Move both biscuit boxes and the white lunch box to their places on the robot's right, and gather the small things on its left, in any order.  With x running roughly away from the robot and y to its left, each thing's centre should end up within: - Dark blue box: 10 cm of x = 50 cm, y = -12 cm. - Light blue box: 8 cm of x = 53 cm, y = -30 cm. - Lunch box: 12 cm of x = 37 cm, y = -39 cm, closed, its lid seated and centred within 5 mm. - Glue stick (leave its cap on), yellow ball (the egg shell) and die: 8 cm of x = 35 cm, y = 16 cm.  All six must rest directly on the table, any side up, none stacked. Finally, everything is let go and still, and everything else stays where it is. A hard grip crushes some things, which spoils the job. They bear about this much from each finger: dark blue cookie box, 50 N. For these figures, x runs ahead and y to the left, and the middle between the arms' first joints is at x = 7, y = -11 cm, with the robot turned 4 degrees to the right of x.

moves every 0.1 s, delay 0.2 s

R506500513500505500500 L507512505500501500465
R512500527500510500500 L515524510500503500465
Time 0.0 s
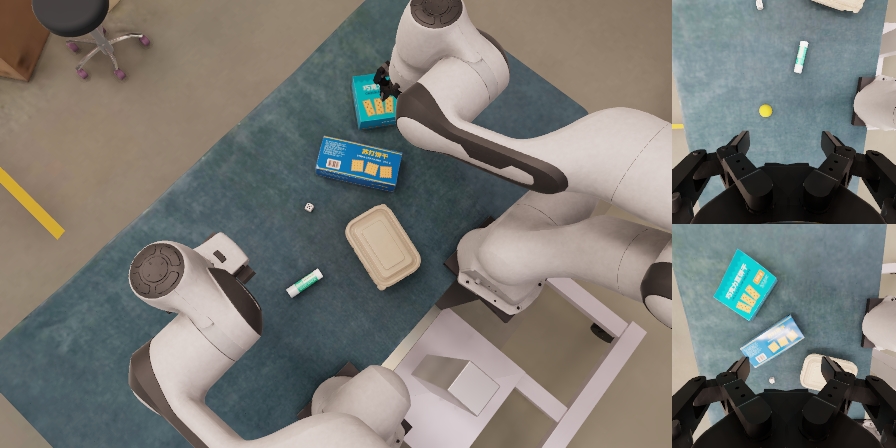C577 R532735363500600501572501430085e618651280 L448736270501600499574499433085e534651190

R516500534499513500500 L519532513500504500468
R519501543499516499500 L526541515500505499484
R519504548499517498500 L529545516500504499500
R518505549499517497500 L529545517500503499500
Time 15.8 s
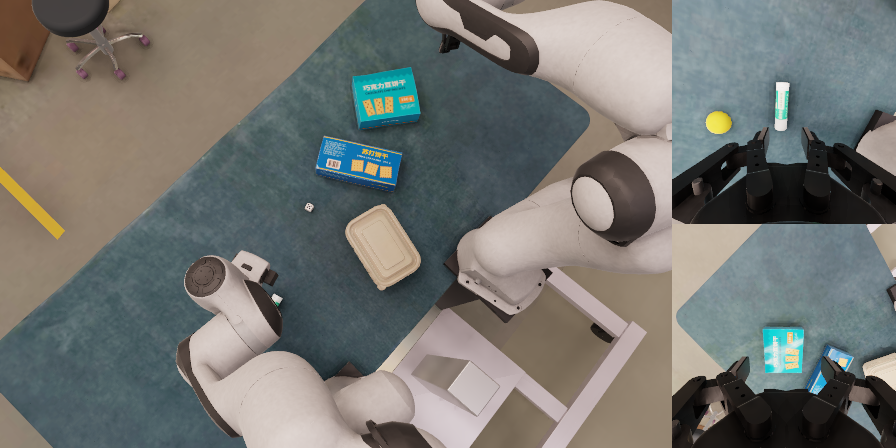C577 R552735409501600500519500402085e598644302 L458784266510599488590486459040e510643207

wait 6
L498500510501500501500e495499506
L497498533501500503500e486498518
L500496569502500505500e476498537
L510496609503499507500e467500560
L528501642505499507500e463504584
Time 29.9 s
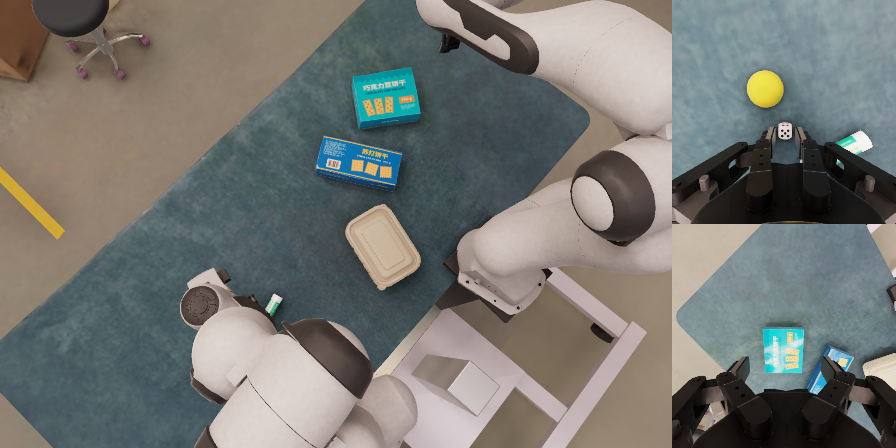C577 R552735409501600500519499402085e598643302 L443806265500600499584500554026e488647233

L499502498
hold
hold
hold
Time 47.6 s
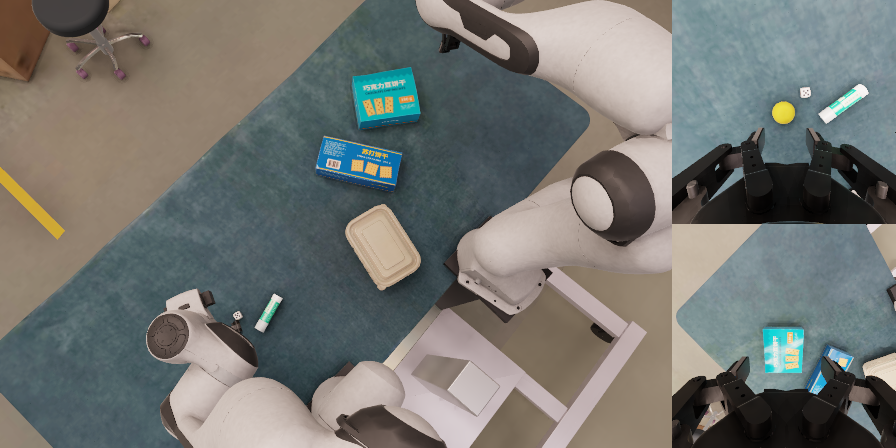C577 R552735409501600500519499402085e598643302 L438785251502600498592499540050e510643210

L496499502
L497499502
L497499501
hold
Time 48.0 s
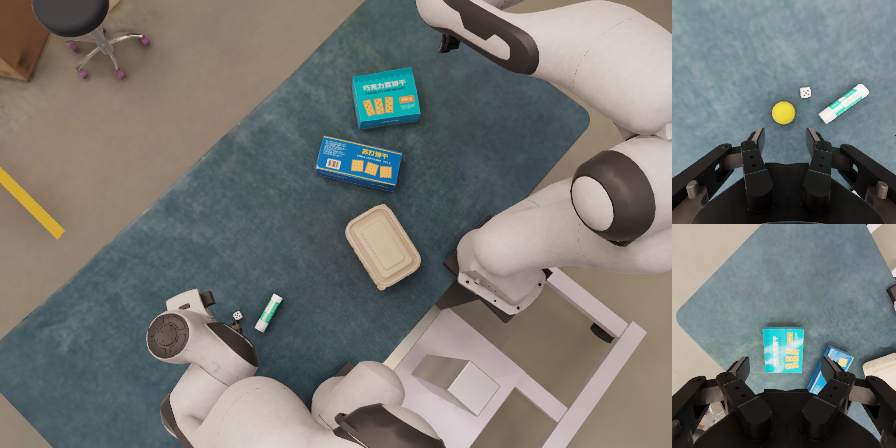C577 R552735409501600500519499402085e598643302 L438785252501600498592499540050e509643210

hold
hold
hold
hold
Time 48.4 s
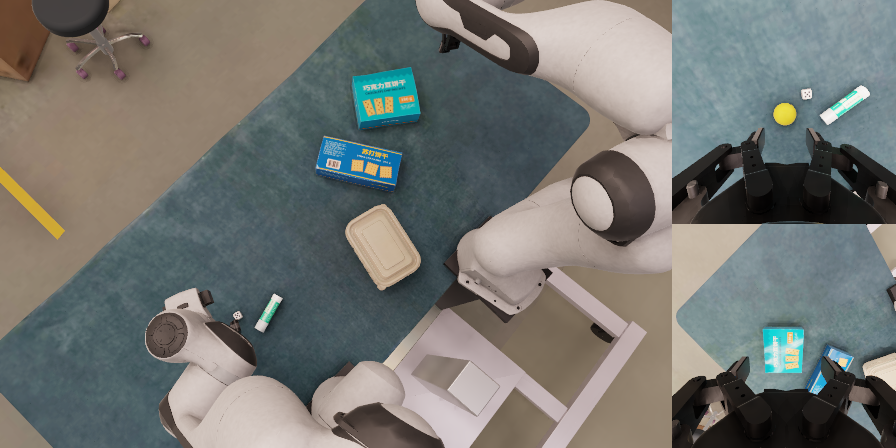C577 R552735409501600500519499402085e598643302 L437785252501600498592500540050e509642210

hold
L500499501e500500499
L500499505500499500500e499500500
L500498510500498500500e496500502
L499498518500496500500e493500504
L500497527500494500500e490499507
L502497537499493500500e486499510
L504497545499491500500e484500514
L506497551499490500500e482500517
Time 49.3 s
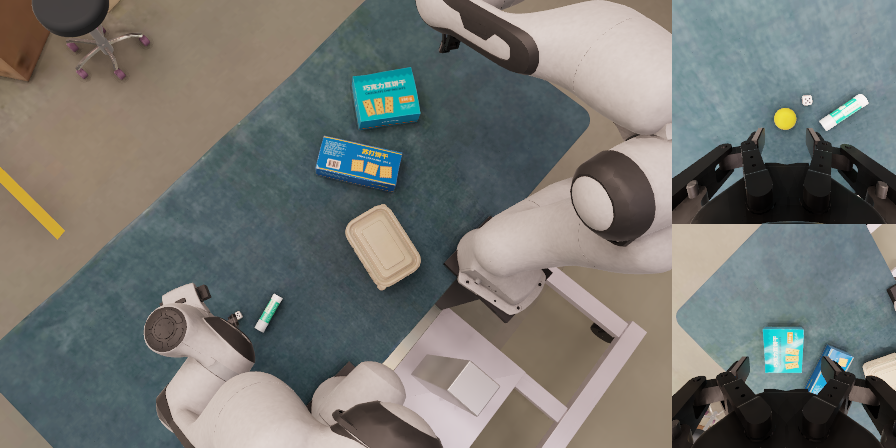C577 R552735409501600500519499402085e598643302 L436784255500600498590501544050e508642211

L509497556499489500500e481500520
L512496561499488499500e481501523
L517496566499487499500e482502525
L522496570499486499500e483502528
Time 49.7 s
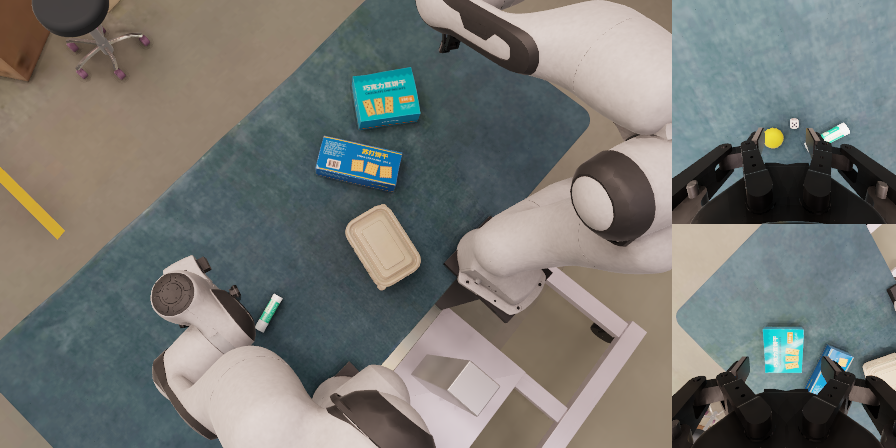C577 R552735409501600500519499402085e598643302 L437783269498600498585503553050e504642215

L529497573499485499500e486503531
L536498576499485499500e488504534
L543498577499484499500e491505536
L550499578500483498500e494507537
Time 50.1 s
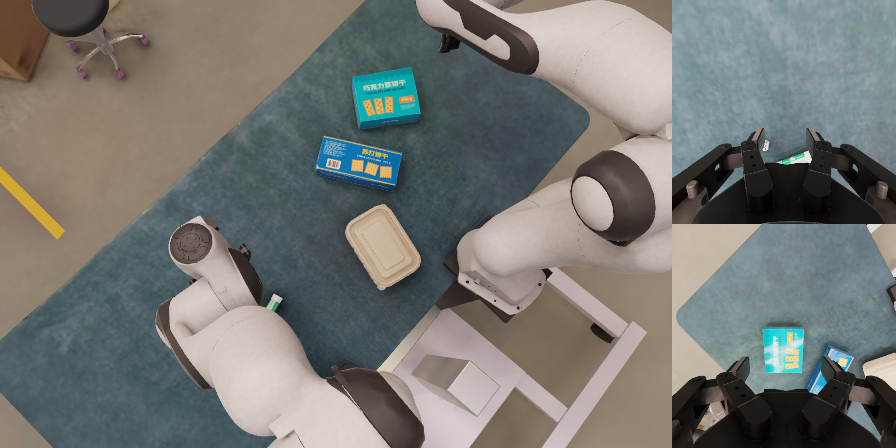C577 R552735409501600500519499402085e598643302 L442782290497600498577504564050e499643222

L557499577500483498500e498508537
L564499574501483498500e502509537
L571500571501483498500e506509537
L578500567500483498500e511510536
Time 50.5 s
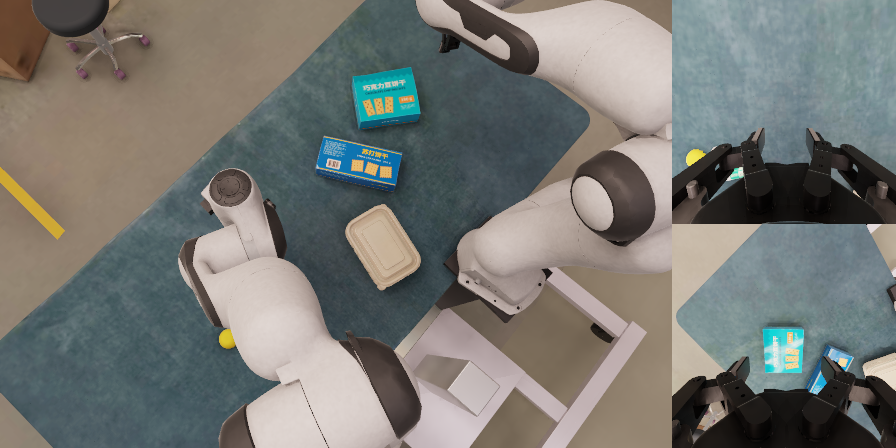C577 R552735409501600500519499402085e598643302 L456782313496600498566505575050e498645233

L583500561500483497500e515511535
L585500556500483497500e518511534
L585500549500483497500e520512531
L585501543500483498500e522512528
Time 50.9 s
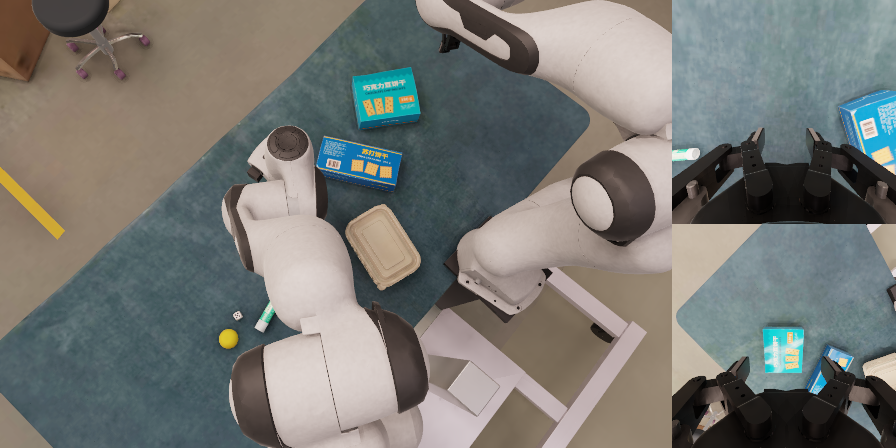C577 R552735409501600500519499402085e598643302 L476782331496600499555503583050e500647242

L586501536500484498500e523512525
L586500530500485497500e524512522
L584500524499486497500e525511519
L580499518499487497500e524511516
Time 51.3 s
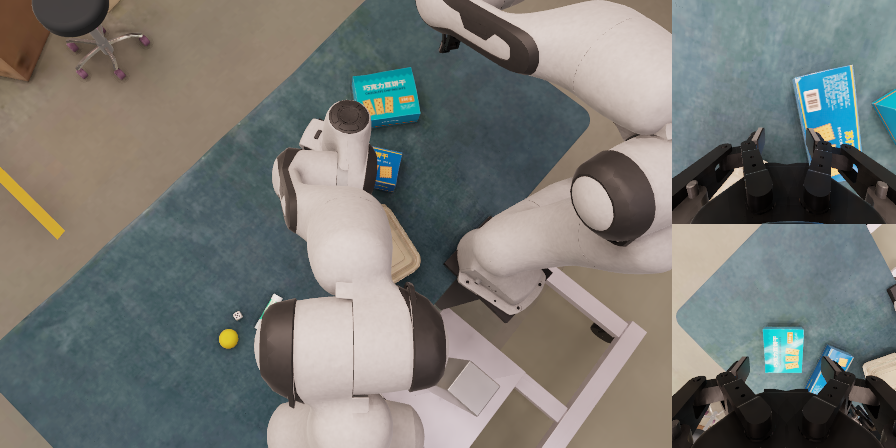C577 R552735409501600500519499402085e598643302 L505784347497600500540501591050e506651252

L574498514499488497500e523510513
L567498510499489497500e521509510
L558497507499491497500e519507507
L548496504499492498500e516506505
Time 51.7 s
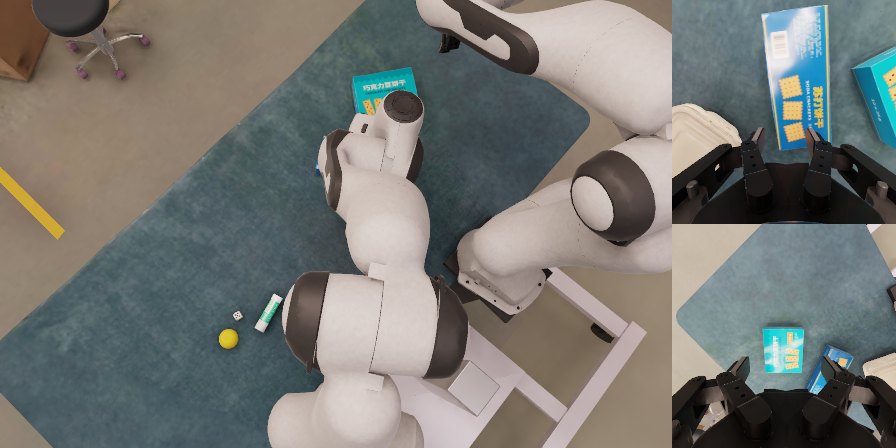C577 R552735409501600500519499402085e598643302 L528786352498600500530501595050e513655258

L538495502499493498500e513504503
L526493501499495498500e509502500
L516492501499496498500e505500498
L509491500498497498500
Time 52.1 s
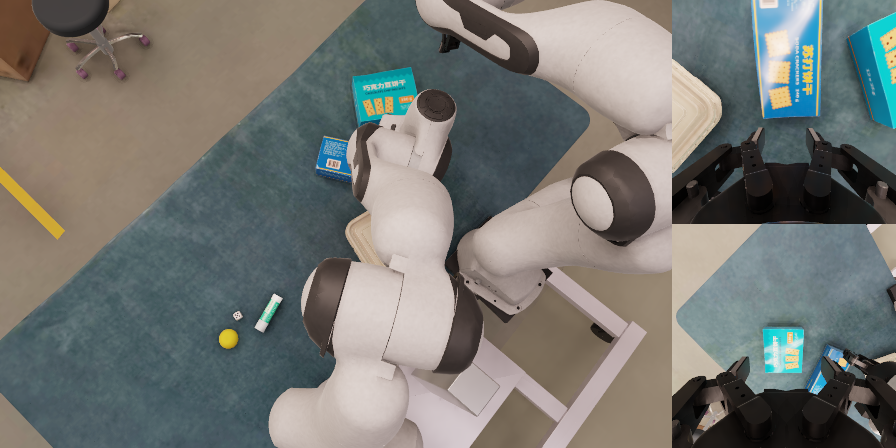C577 R552735409501600500519499402085e598643302 L542788354498600500524500597050e518657261

L506491500498497498500
L505490500499498498500
L505491500
L505491500
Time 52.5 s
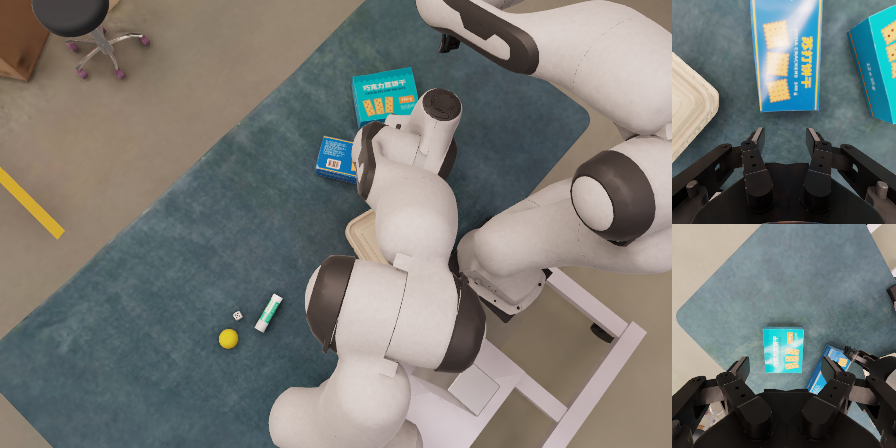C577 R552735409501600500519499402085e598643302 L544788354499600500523500597050e519658261

L504492499
L503493499
L502494498
L500495497
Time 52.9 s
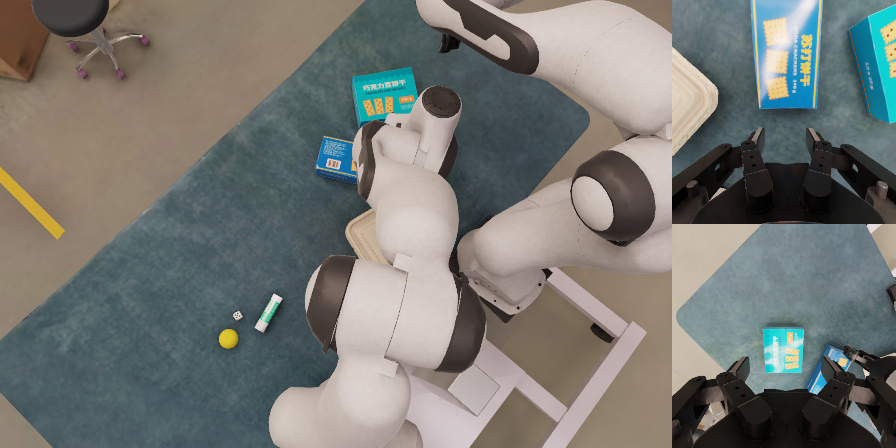C577 R552735409501600500519499402085e598643302 L545787355500600499521501598050e519658261

L498496497
L498497497
L498498497
L498499497
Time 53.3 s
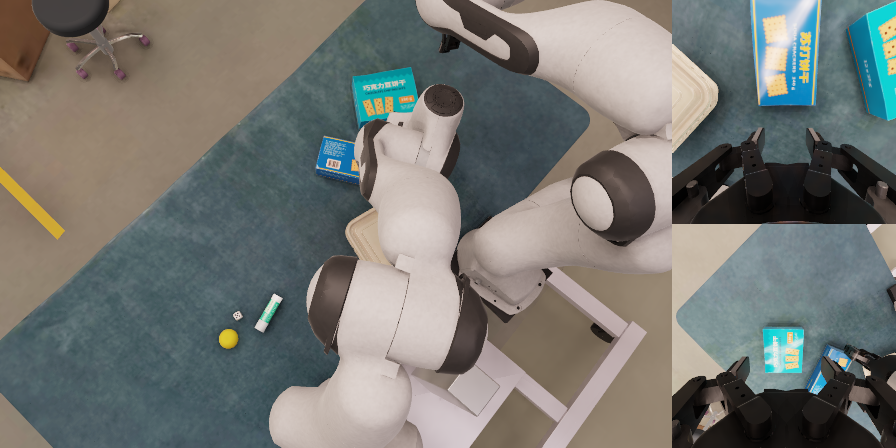C577 R552735409501600500519499402085e598643302 L546786355500600499521501598050e519658261

L499500497
L499501497
L499501497
L499501497
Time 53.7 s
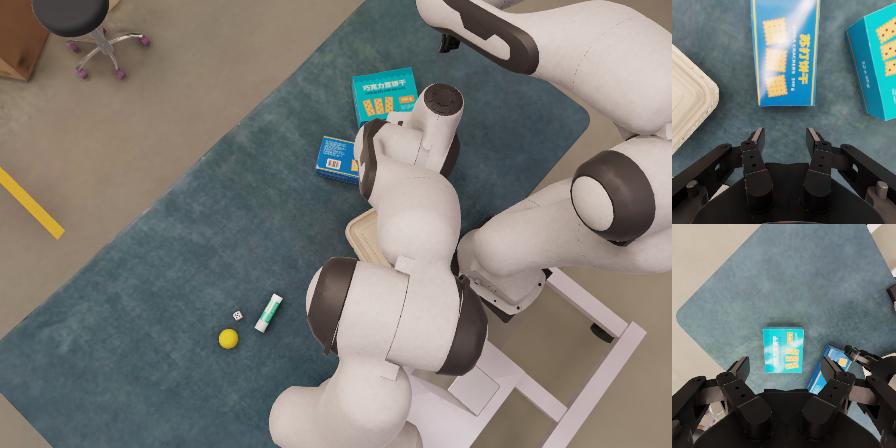C577 R552735409501600500519499402085e598643302 L545786355500600499521501598050e519657260

hold
hold
hold
hold
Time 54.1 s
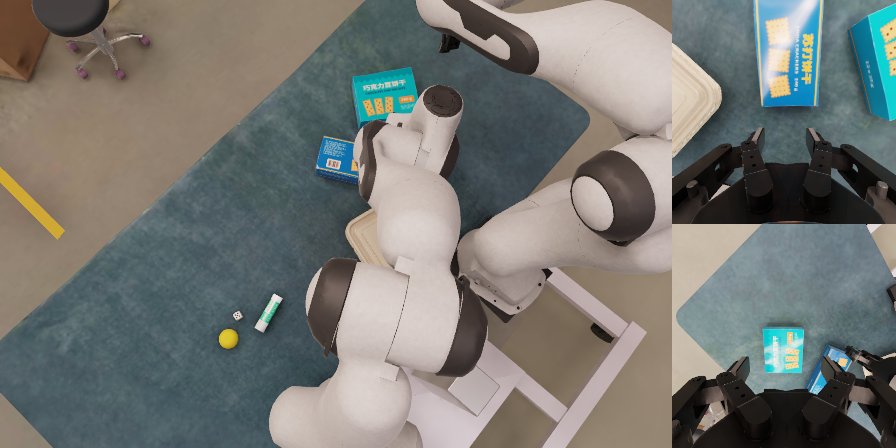C577 R552735409501600500519499402085e598643302 L545786354500600499521501598050e519657260

L500500502
hold
hold
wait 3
L501516503500498500500
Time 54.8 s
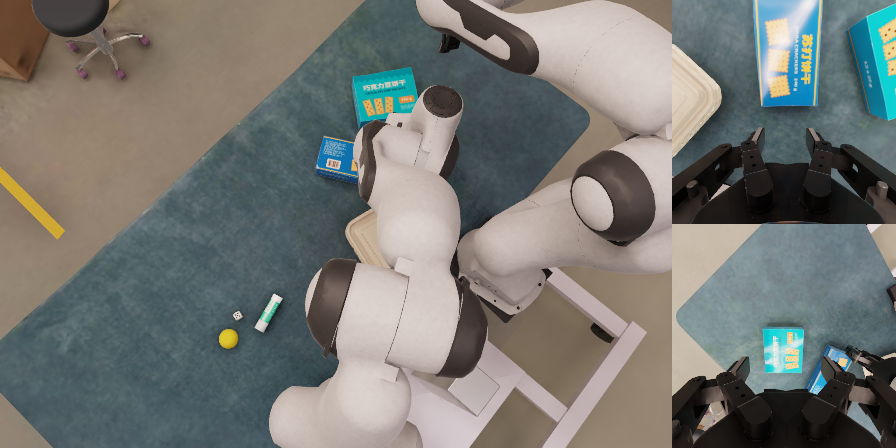C577 R552735409501600500519499402085e598643302 L545786354500600499521501598050e519657260

L501530506499497500500
L501539508499496500500
L502544508499497501500
L502544508499497501500
L499536509
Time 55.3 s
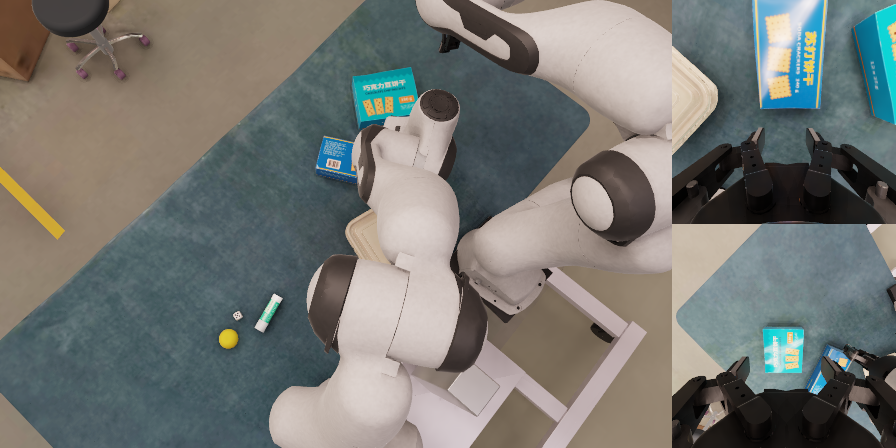C577 R552735409501600500519499402085e598643302 L545790354501600499520500598050e519658262

L496529511
L491518513
L487511515
L480507516
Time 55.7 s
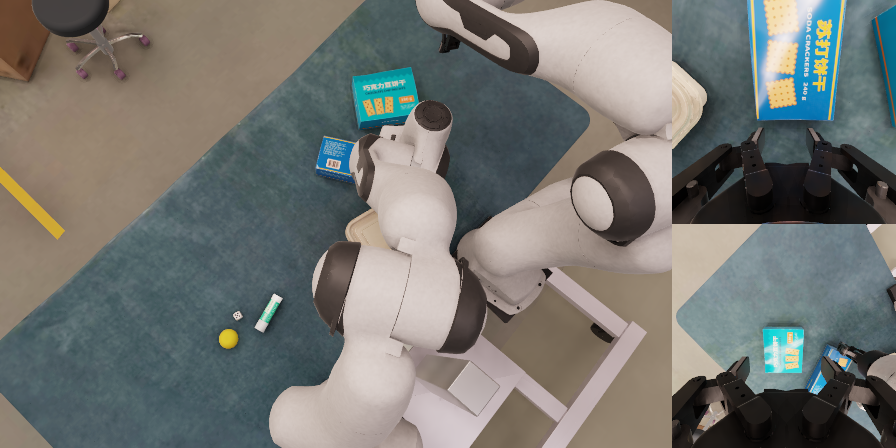C577 R552735409501600500519499402085e598643302 L543800353500600499519501598050e520662267

L474505518
L464506519
L457506520
L454506520
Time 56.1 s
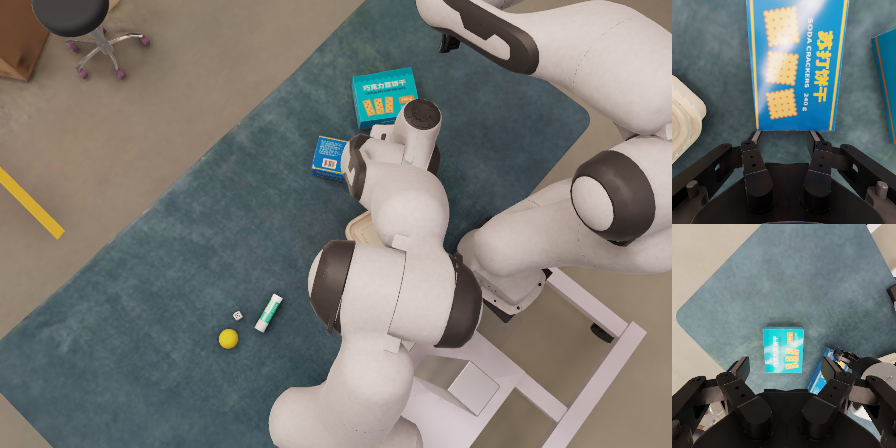C577 R552735409501600500519499402085e598643302 L538801355500600499518501598050e519663268

L453506520
L453506519
L456507519
L457507519
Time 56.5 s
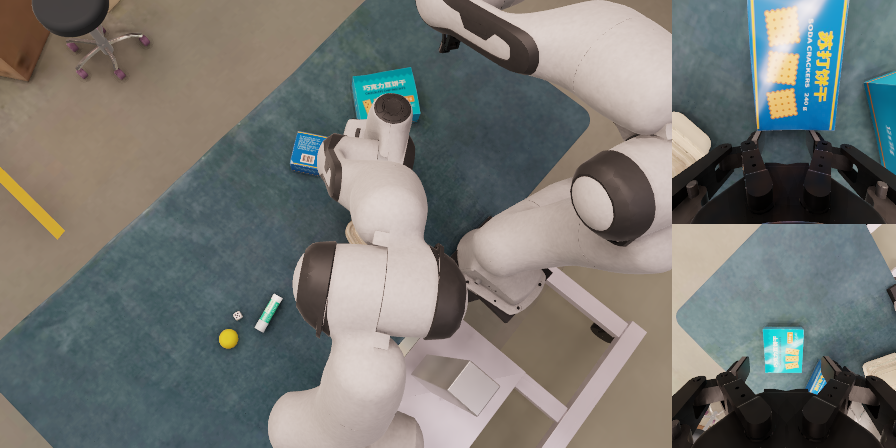C577 R552735409501600500519499402085e598643302 L523800358500600499518501598050e514663269

L457508519
L464508518
L471509517
L487503513
